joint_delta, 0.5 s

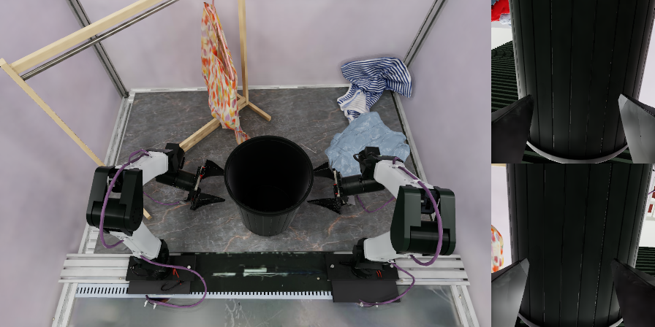R joints -5 84 41 -55 -63 79, 202 -155 153, 2 90 -43, -100 0 -5, 84. L joints -7 94 48 -54 69 -81, 208 108 154, -17 -92 -35, 98 -17 -4, 84. Camera -178 7 963, 50 4 -87, 0 -100 -4

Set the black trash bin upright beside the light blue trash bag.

R516450639420632392501 L592519548267462725501
